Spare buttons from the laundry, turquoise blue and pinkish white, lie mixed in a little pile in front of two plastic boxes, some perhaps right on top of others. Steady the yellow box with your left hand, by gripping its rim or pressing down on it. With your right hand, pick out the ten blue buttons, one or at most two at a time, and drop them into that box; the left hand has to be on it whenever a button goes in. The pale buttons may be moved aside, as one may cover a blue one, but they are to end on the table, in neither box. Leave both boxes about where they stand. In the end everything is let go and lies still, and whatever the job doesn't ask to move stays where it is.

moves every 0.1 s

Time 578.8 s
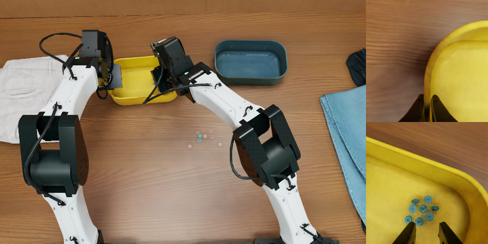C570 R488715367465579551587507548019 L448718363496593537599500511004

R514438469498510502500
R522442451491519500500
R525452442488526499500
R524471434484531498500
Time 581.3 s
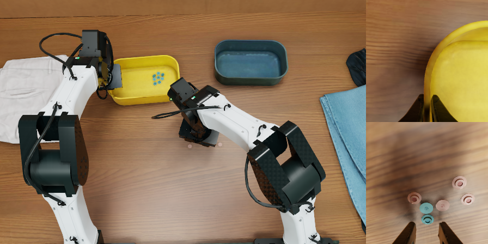C570 R515726318502600498596498471019 L448718363496593537599500511004

R500506498499504500500
R500502499
hold
hold
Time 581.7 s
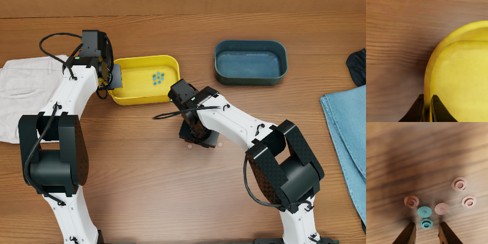C570 R515727318502600498595498470019 L448718363496593537599500511004

hold
R500500500500501500495
R500500500500501500495
R500500500500500500494
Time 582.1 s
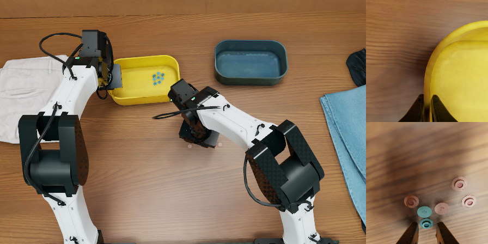C570 R515727318502600498595498469014 L448718363496593537599500511004

R500500500500500500495
R497484503504500503495
R494468507508500506495
R485456521513492505495
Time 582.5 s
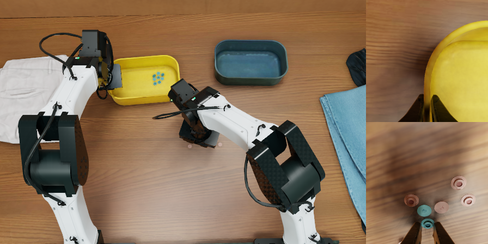C570 R515726318501600499595499469010 L448718363496593537599500511004

R476444536519484505495
R466437551524475504495
R462434557527469501507
R458448560529464497500
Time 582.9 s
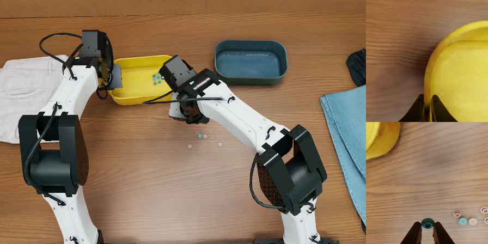C570 R504709335490597521599512489010 L448718363496593537599500511004

R455468560528462494500
R452487559528460492500
R450493559528460491500
R462503547523465494500
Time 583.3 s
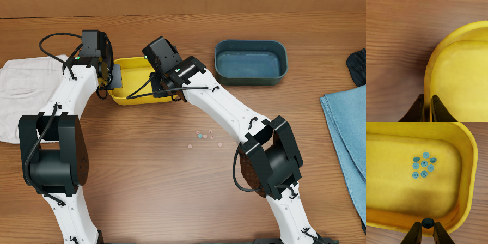C570 R489707356479588542596509528010 L448718363496593537599500511004

R474512534517471497500
R487517516509479499500
R497521506503485500500
R503521500499490500500
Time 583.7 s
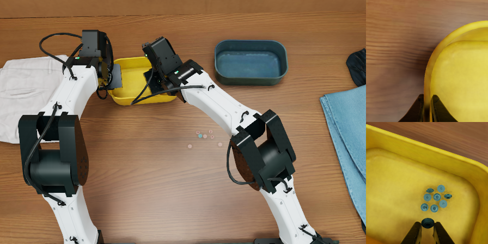C570 R485712363470583547588506546010 L448718363496593537599500511004

R502516498499493500500
R499510498499494500500
R497505497500495500500
R497502499500496500500
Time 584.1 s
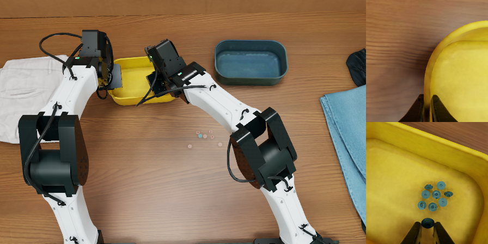C570 R485715363468583545587507549010 L448718363496593537599500511004

R499502499
hold
hold
hold
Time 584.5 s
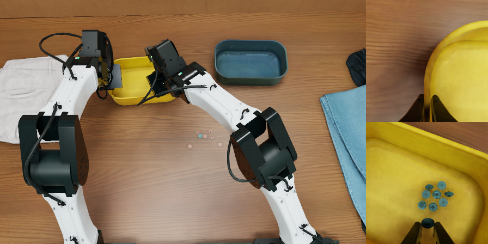C570 R485715363467583545586507550010 L448718363496593537599500511004

R499501499
hold
hold
hold
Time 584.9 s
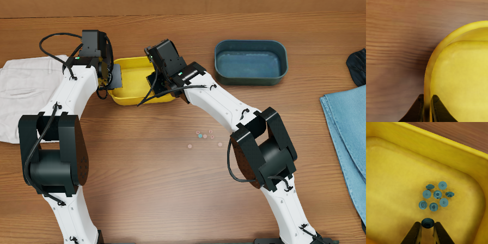C570 R485715362467583545586507551010 L448718363496593537599500511004

R499501499500500500514
R499501499500500500511
R498481501503500502505
R497460503507500505500
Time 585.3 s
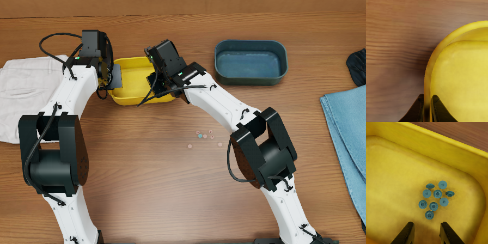C570 R485716362467583545586507551021 L448718363496593537599500511004

R506449489504497501500
R515438476502494497500
R525439461499488491500
R530448454497484487500
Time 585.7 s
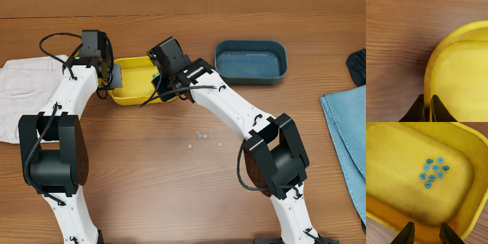C570 R492707353472589536582502557021 L448718363496593537599500511004

R533468449494480482500
R533483448493479480500
R533490448493477479500
R533490447493477478500
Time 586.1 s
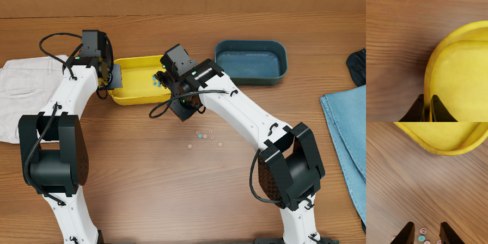C570 R506707334490598515569496572021 L448718363496593537599500511004

R530500455493478481500
R526513461493479485500
R519523476494485491500
R512526487495490495500
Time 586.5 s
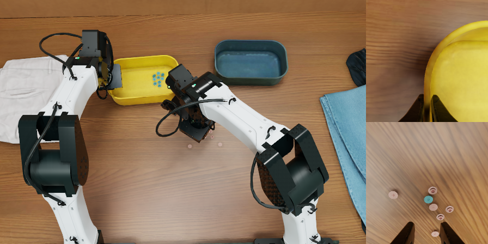C570 R515716322503600502555497584021 L448718363496593537599500511004

R503519498498494500500
R502520499498496500500
R503517498497498500500
R502512499
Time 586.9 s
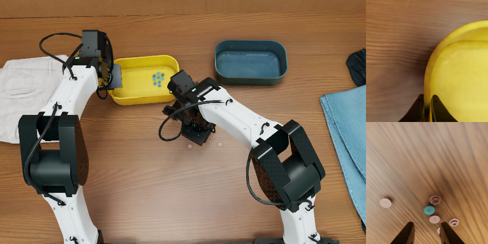C570 R516722322504600500552498586021 L448718363496593537599500511004

R500506500
R500503500
hold
hold
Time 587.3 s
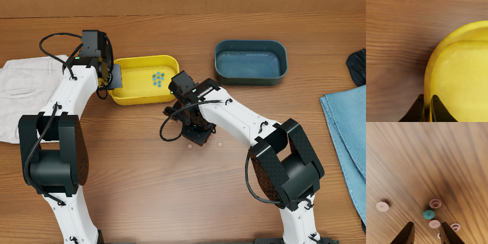C570 R516724322503600499551499586021 L448718363496593537599500511004

hold
hold
R501502501499502501500
R502505503499504502500
R502507503499504501500
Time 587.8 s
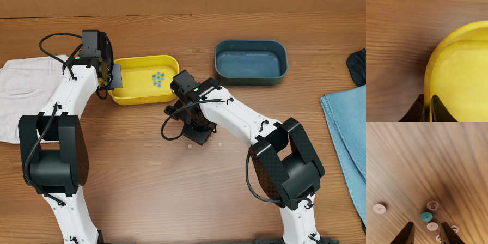C570 R516724322502600499552500585021 L448718363496593537599500511004

R501508500499503500500
R500508499
R499507499
R499504499
